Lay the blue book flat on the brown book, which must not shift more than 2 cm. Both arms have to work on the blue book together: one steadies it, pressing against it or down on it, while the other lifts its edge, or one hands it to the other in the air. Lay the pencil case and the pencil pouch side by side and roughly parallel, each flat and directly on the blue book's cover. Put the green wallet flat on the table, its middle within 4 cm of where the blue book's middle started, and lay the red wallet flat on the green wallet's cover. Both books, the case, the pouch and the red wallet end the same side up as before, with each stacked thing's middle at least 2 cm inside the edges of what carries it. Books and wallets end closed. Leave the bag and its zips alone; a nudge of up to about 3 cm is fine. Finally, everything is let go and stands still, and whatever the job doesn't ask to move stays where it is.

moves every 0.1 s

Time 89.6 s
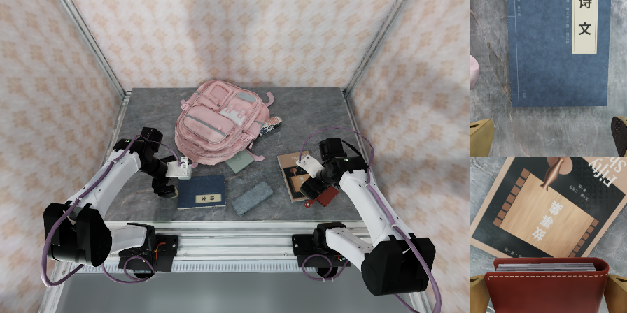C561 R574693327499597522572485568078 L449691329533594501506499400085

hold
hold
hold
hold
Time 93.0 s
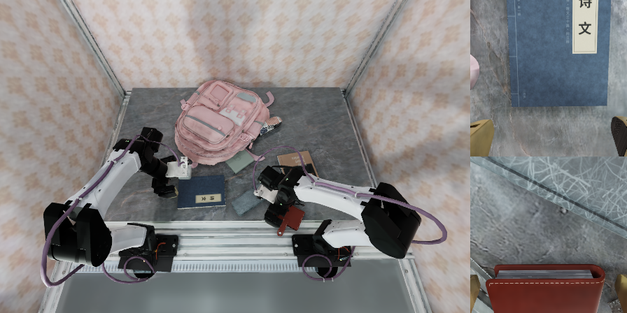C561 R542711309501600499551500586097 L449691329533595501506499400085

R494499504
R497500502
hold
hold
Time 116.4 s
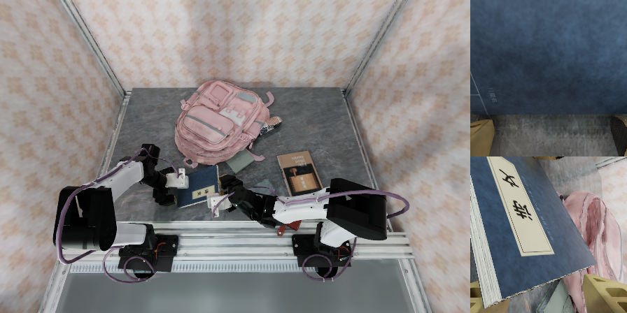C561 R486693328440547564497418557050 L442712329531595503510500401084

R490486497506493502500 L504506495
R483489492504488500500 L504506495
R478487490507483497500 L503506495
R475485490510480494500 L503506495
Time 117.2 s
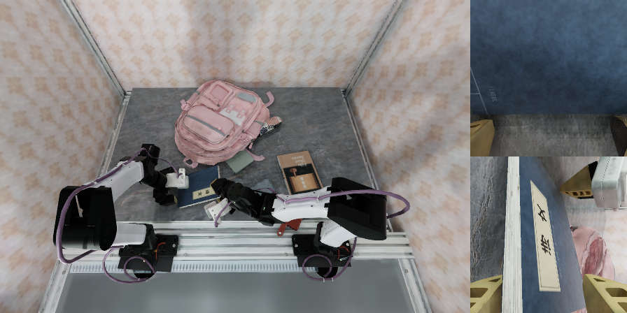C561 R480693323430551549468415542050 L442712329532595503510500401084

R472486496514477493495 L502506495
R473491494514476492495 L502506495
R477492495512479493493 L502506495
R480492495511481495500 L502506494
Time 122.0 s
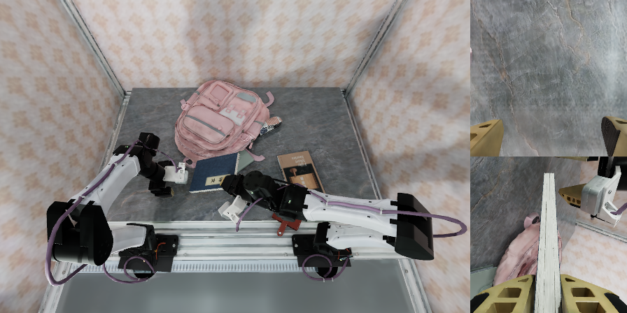C561 R490669321428550549449415511014 L443698330526596505501505400069

R536523498495514492490 L520490510506505505493
R538525498495515491490 L528487510507510504489
R539523498496516492490 L531486511507511503493
R544522501497519492490 L531487516509510507483
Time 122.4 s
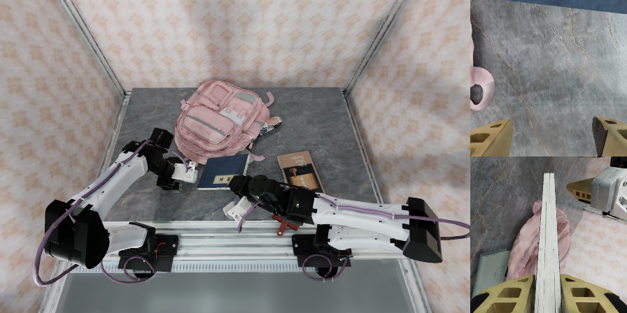C561 R497669321435551556450416518014 L453693332524597509488512401054

R550522505497522492490 L532489520510509510486
R550524506497522492490 L527494521509507511492
R551525507497522491490 L528496525510506511489
R551526506497522491490 L529497527510506511490
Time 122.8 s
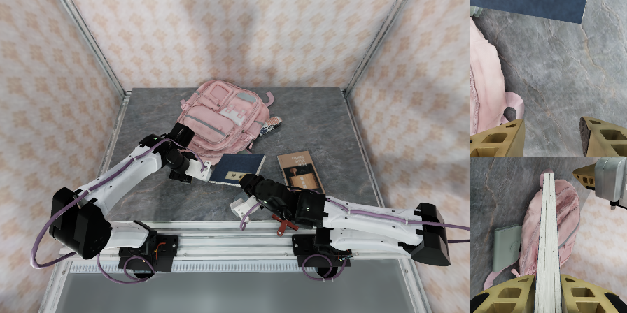C561 R507668323445551567454415527014 L463689337517597515474519405036

R552526506497523490490 L534496528511507510495
R552525506497523490490 L536499529511508509491
R553525506497523490490 L537501529511508508491
R554523506498523490490 L538503529510509508495
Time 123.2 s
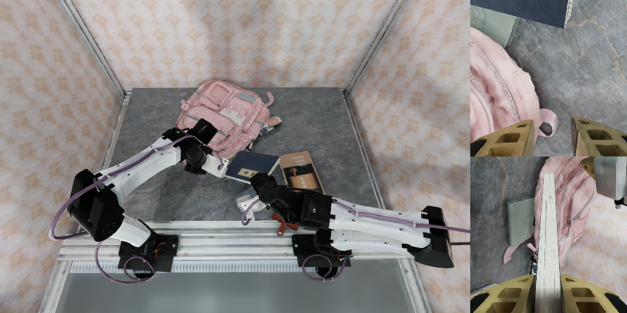C561 R517669325459553574459417537014 L476688343512597521462524411025

R554521507499523491490 L539505529510510509491
R555521507499523491490 L539506529510511509491
R553521507499522491490 L538507528510511509495
R553522508499522490490 L537508527510512510492
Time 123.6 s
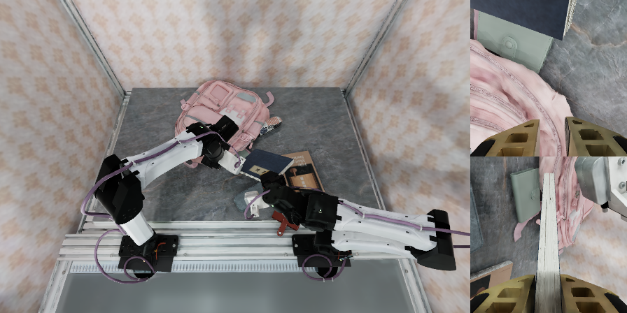C561 R526669327471553580467416544014 L489688350508596527451527417015

R553522510499522490490 L538508527510513510492
R551522509499521490490 L537509526509513510500
R550523509499520490490 L537510524508512510492
R549523509499519490490 L536511523508511509492
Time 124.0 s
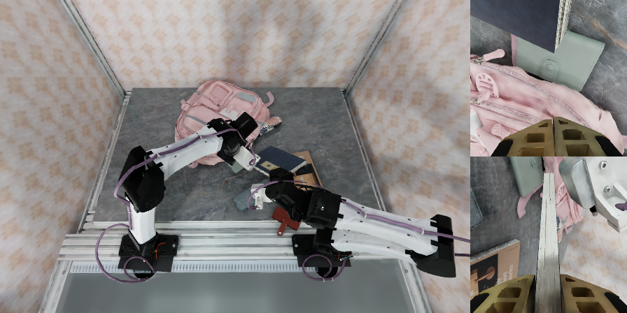C561 R535671330484553583475416549014 L502689358507594534441532426000

R550523509499520490490 L536512521507510509500
R542521505499515490490 L523513513505508509500
R544522506499517490490 L512512506502504507500
R546523508499518490490 L502512501500502505500
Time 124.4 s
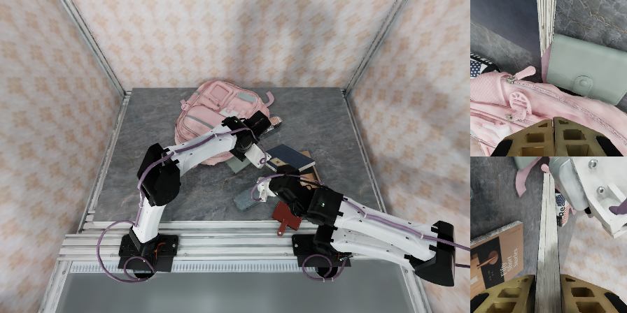C561 R543672334496553584482416552014 L511689362508592538435534432000

R546524509499519490490 L501511500500500503500
R542523506498517490490 L501512500500500503500
R535520503498514491490 L501512500500500504500
R531520502498512491490 L501512500500500504500
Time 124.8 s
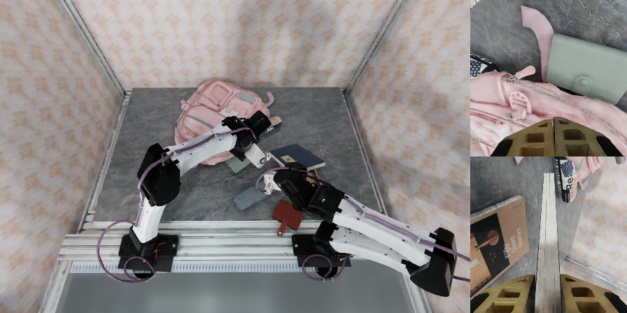C561 R551674337508554584488417555014 L511689362508592538435534432000

R529521500498511491490 L501512500500500504500
R527521499497510491490 L500513500500500504500
R526519498497509491490 L500513500500500504500
R525519498497509491490 L500512500500500503500
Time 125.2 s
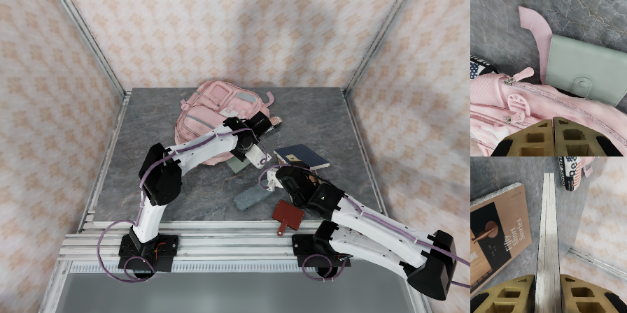C561 R555676339513554583491417556014 L511690362507592538435533432000

R524519497497508491490 L500508500
R523520497497508490490 L499503501
R521519495497507491490
R519518494497505491490
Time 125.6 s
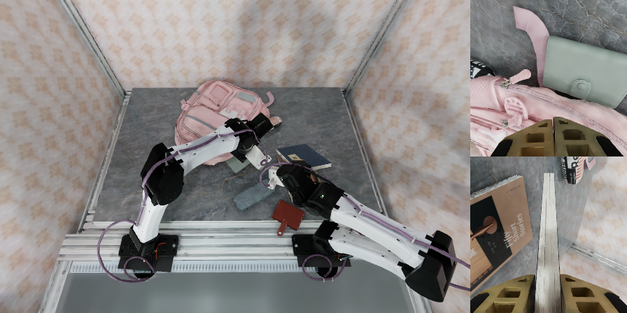C561 R557677340517554582492418556014 L511692362505592538434531432000

R518516494497505491490
R517516494497505491490
R517515494497504491490
R517515493497504491490
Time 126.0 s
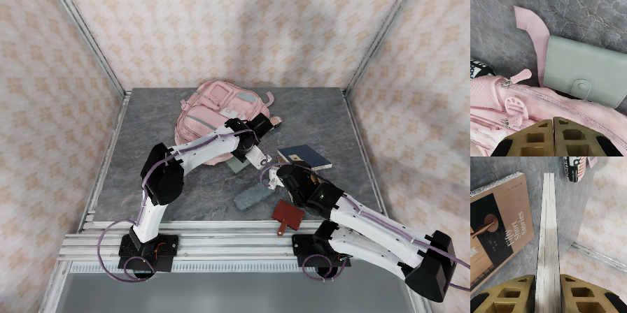C561 R558678340518554582492418557014 L511692362505592538434532432000

R515513494497504492490
R511509495498503494490
R508505496498502495490
R506505496498501497490
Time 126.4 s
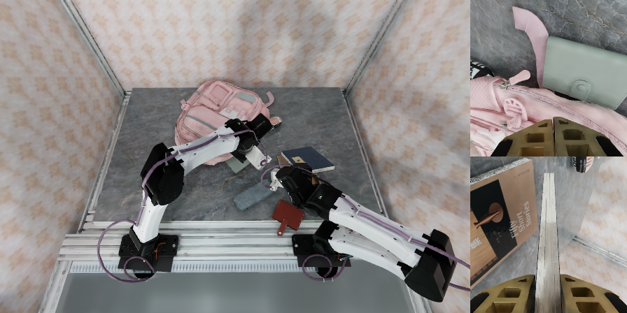C561 R560680339523554581489419557014 L511692362505592538434532432000

R504504497498501498490
R502503498
hold
hold
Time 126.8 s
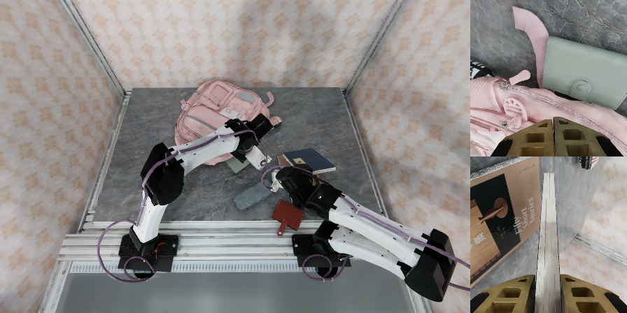C561 R561681338525555580488420559014 L511692362505592538434532432000

hold
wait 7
R497505502502500502505 L503510502497498506505
R495512504503500503500 L505521504495496512500
R497518502503501503509 L514529510495496514500
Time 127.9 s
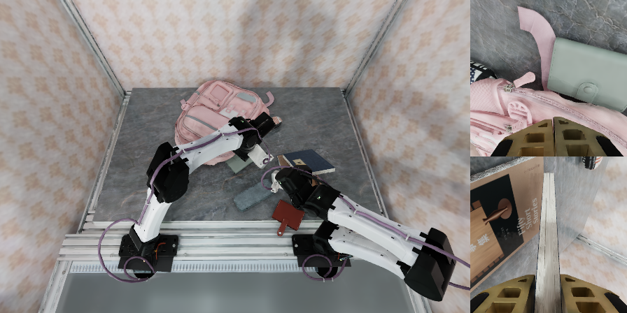C561 R561683338525555579488420559014 L514694365502593537434530431000

R499518500502501503500 L519535510495496514500
R499509501503501504500 L511527502496497512500
R499511496503501503514 L509524503497497508500
R500516490502501503507 L508523506498498505500
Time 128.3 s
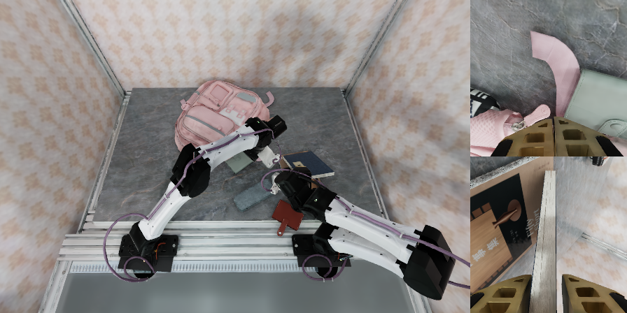C561 R563688337527554580490419558021 L521703369496593535434524429000

R501521486501500503508 L507524510499498503500
R499522486501500504500 L502528508499498504500
R499522487501499503509 L495525504498497505500
R498521488500499503506 L497518505499497503500
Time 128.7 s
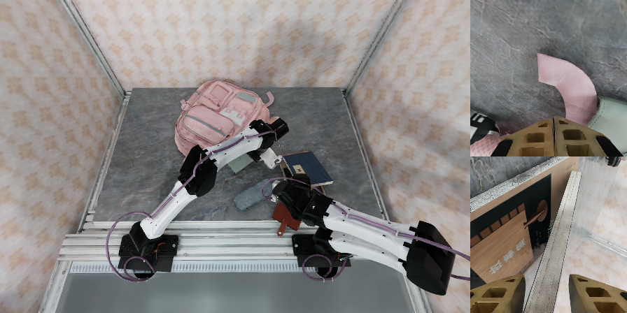C561 R563694333527555579489420559030 L523710371494594534433522429000

R498520490498499502508 L499511506
R498520491497499502505 L500508506501498501500
R500518492495499500507 L498506503
R501517491494498499500 L494507500
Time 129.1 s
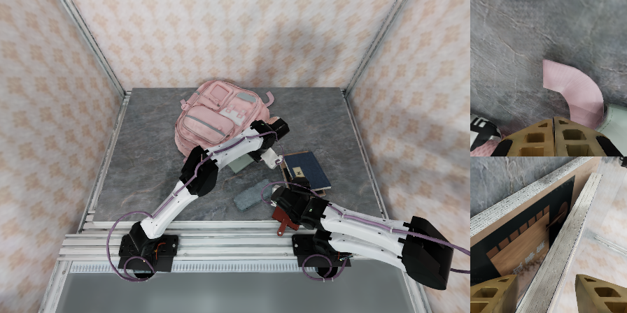C561 R564699330527556578489421560039 L524711371494594534434522429000

R503512489492498498506 L487508495499498503500
R505510486489499497500 L483506491497498504500
R507510480486499497500 L480501488496498504500
R506508477485499497500 L476501484494498506500
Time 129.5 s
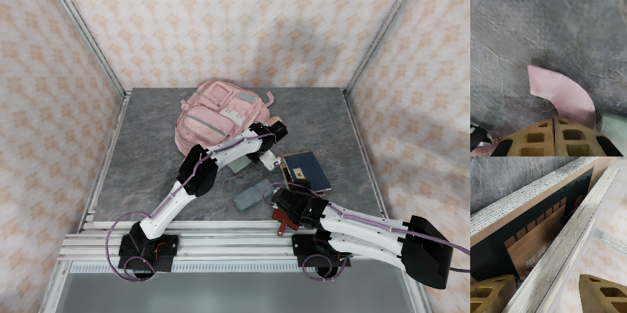C561 R566701328530560574487425565044 L522713370494594535434522429000

R503505475484499498500 L471501479491498507500
R503503474483499499500 L468502476489498508500
R506500473483500498500 L464502473487498508500
R510498473482501496500 L461501471486497508500
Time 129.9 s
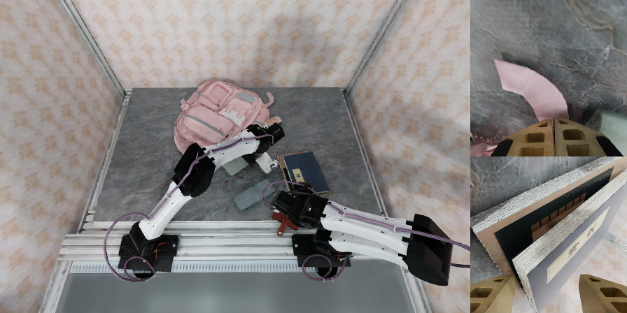C561 R566700323531567568486433573044 L517713367491594532433518428000

R505489475484496495512 L460501470485497508500
R501482477485492495512 L460501470484497508500
R493476485484486500520 L461501470485498508500
R490473494482483504514 L461501470485498508500
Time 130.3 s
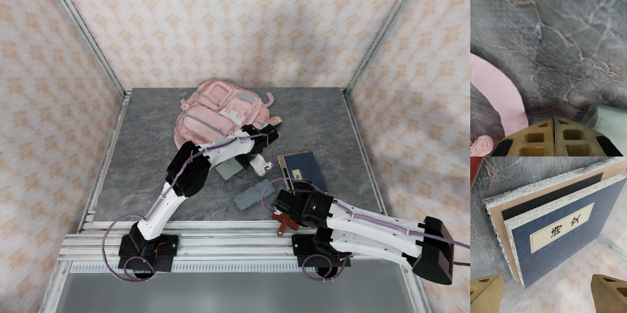C561 R564692321526572565482438576065 L510713362488596525434511426000

R493483495484485502508 L467501474487498507500
R492485494481481501515 L470500476488499507500
R490488491478477501515 L470500477489499508500
R491488492480480502508 L471500478490499508500
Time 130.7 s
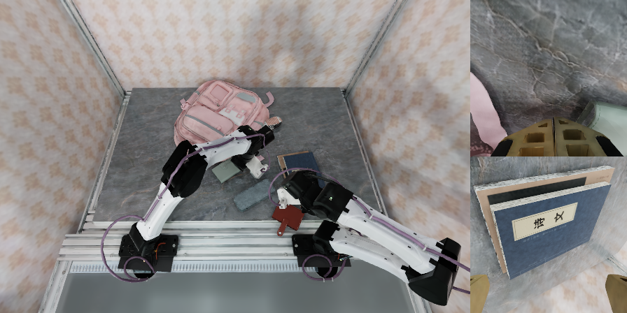C561 R564684324518579558478445581083 L507713359486597521434507425000

R490489493485483503514 L474500481491499507500
R490493492487485503514 L477500484491499507500
R492493493489489503508 L479500485491499506500
R493493495491492504500 L480499486492499506500
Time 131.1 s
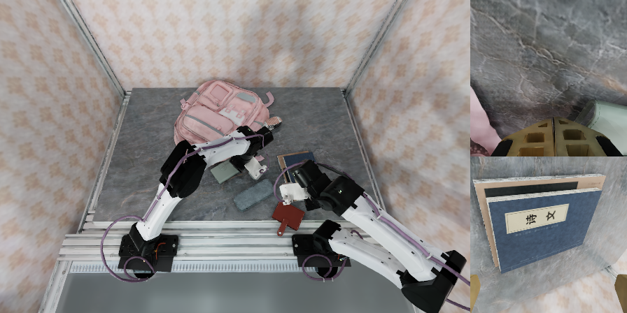C561 R564680325513583555474449582097 L505713358486597520434506425000

R492494494492492504500 L480499486492499506500
R493496494492493503500 L481500487492499506500
R493496494492494503500 L483499488493500506500
R493496495492494504500 L486499489494500505500
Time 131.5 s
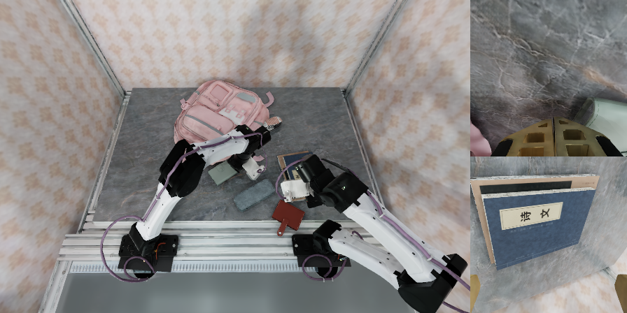C561 R564677326511584554474450583097 L502713356483597515435500424000

R493497494493495504500 L492499492497501504500
R493499493493494504500 L497499495
R492501491494494503500 L501499498
R492502491494494503500 L503499500
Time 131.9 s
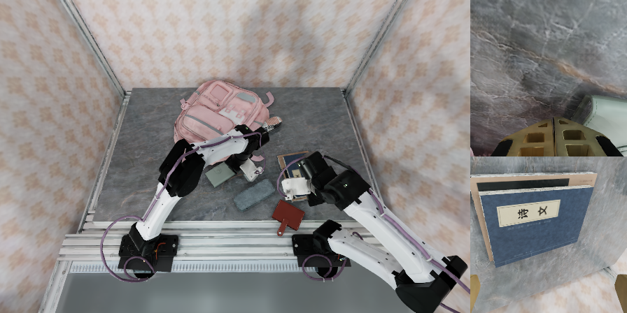C561 R564676327511584553475451583097 L499713354479597512435496424000

R492502492494494503500 L504499501
R492502492494494503500 L505499502
R492502492494494503500 L505499502
R493502493495495503500 L504499502
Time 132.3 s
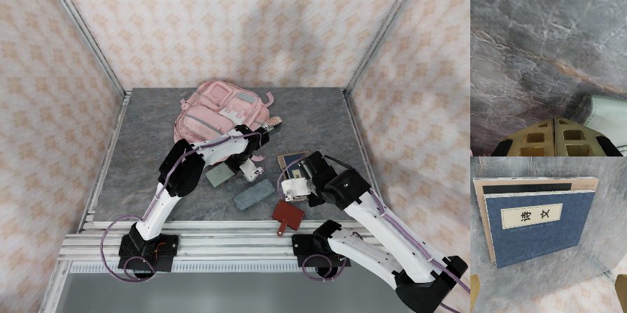C561 R564676326509585552473452584097 L499713354479597512435495424000

R495502494496497502500 L504499503
R497501496497498501500 L503499503
R498500498 L503499503
L503499503
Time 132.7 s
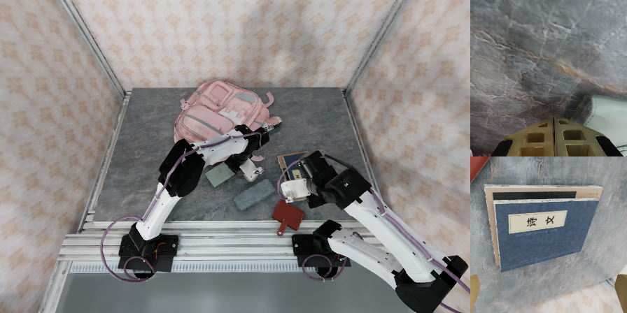C561 R562677324506587549472455585097 L499713354479597512435495424000

L503499503
L503499503
L503499503
L500499501500500499500
L497500498
L492500493498500500500
L487500488497500502500
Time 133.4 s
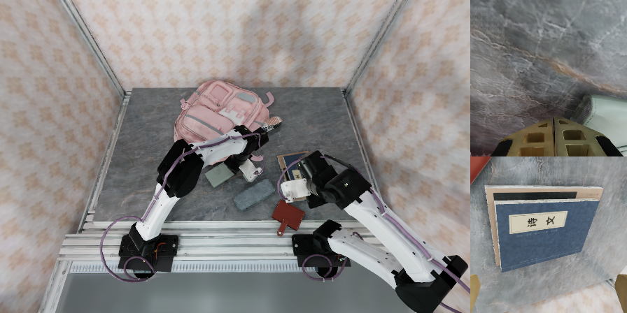C561 R562677324506587549471455585097 L498713353479597513435496424000

L480500482495500504500
L477500478494500504500
L474499476494500505500
L474499476493500505500
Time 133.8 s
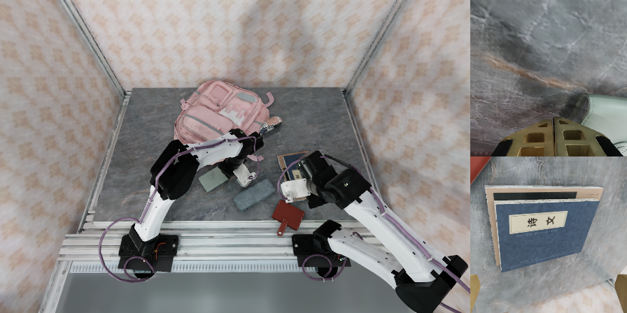C561 R562677324506587548471455585097 L491713348475596509435490425000

L476500477493500505500
L476499478493500505500
R486503497497498503500 L478500480494499504500
R471506493494495506500 L481499483494499503500
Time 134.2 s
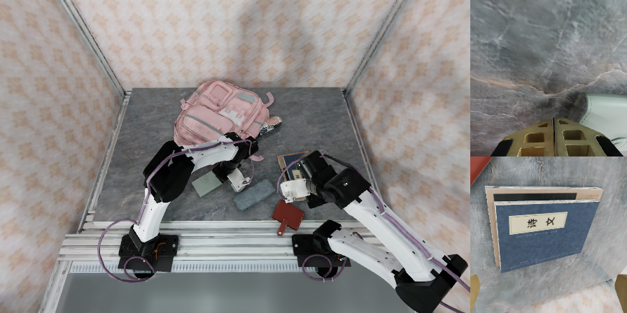C561 R561677324505588548470456585097 L485713342471596506435485426000

R459509489490494508500 L484499485495499503500
R465508490491496508500 L488499489495499502500
R464508490491496508496 L488499489495499503500
R461508489491494508500 L487498488494499503500
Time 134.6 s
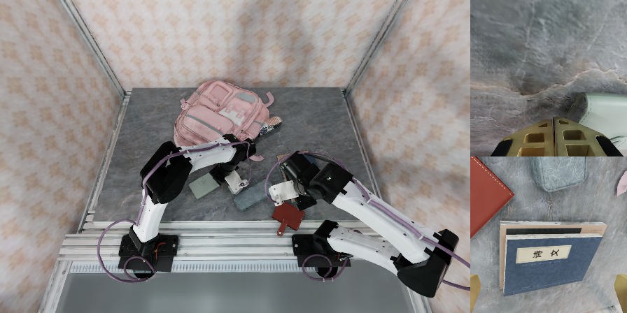C561 R550680322499592538464464586095 L483713341470595504435483426000

R453507489490491509500 L484497485494499504500
R463505492493494508500 L485497486494498504500
R461504493493494509500 L489490489494498503514
R457504491492493510500 L493484492494498502514
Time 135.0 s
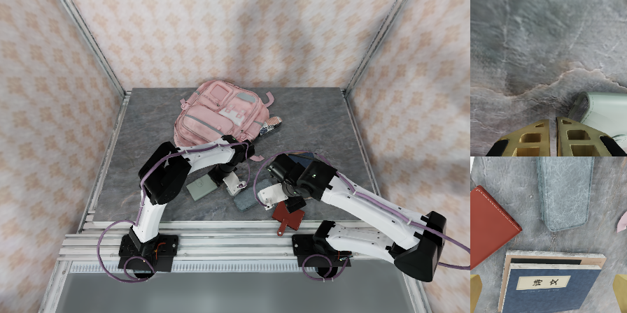C561 R540683319493595529457471585094 L481712339468595503435480426009

R449506490490490511500 L496477493494497501509
R459505492492493509500 L499478495496497499500
R459505491492493509495 L493473496498494494528
R456506490491491508495 L485469494500491490528
